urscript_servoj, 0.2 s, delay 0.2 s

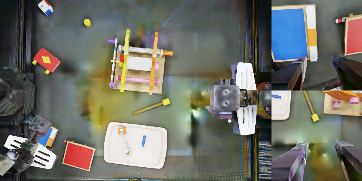R joints -1 -36 28 1 66 -1, -1 -184 278, -1 51 -86, 100 3 0, 36. L joints -43 -17 47 0 58 -112, -167 306 91, -2 -2 -100, -38 -93 2, 32. Camera -6 -4 846, 4 1 -100, 1 -100 -1
servoj([-0.0135, -0.6328, 0.4884, 0.0090, 1.1486, -0.0195]) # right
rq_move(110) # right
servoj([-0.7579, -0.2996, 0.8151, -0.0058, 1.0125, -1.9568]) # left
rq_move(124) # left

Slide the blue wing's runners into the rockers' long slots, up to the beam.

servoj([-0.0142, -0.6325, 0.4885, 0.0092, 1.1475, -0.0195]) # right
rq_move(107) # right
servoj([-0.7592, -0.2804, 0.8197, 0.0071, 1.0182, -1.9712]) # left
rq_move(121) # left
